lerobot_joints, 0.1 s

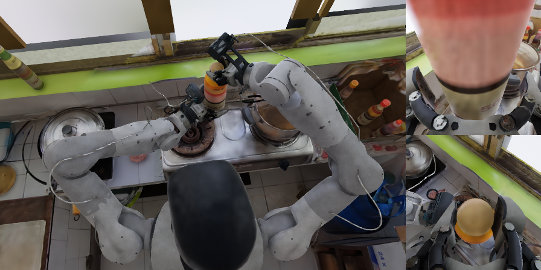R joints 50 -55 -11 -83 37 3 57, 475 -32 562, 56 66 -50, 76 -65 0, 48. L joints -44 -61 49 -118 -34 7 37, 475 -50 389, 60 -80 0, -80 -60 1, 125. Camera -8 -5 1207, 38 1 -93, -1 -100 -2
{"right_j1.pos": 50.2, "right_j2.pos": -55.2, "right_j3.pos": -10.6, "right_j4.pos": -82.9, "right_j5.pos": 37.4, "right_j6.pos": 3.1, "right_j7.pos": 57.4, "right_grip.pos": 38, "left_j1.pos": -43.6, "left_j2.pos": -61.1, "left_j3.pos": 48.7, "left_j4.pos": -117.6, "left_j5.pos": -34.3, "left_j6.pos": 7.5, "left_j7.pos": 36.6, "left_grip.pos": 99}

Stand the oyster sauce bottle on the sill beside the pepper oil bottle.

{"right_j1.pos": 50.2, "right_j2.pos": -55.2, "right_j3.pos": -10.6, "right_j4.pos": -82.9, "right_j5.pos": 37.4, "right_j6.pos": 3.1, "right_j7.pos": 57.4, "right_grip.pos": 3, "left_j1.pos": -43.6, "left_j2.pos": -61.1, "left_j3.pos": 48.7, "left_j4.pos": -117.6, "left_j5.pos": -34.3, "left_j6.pos": 7.5, "left_j7.pos": 36.6, "left_grip.pos": 97}
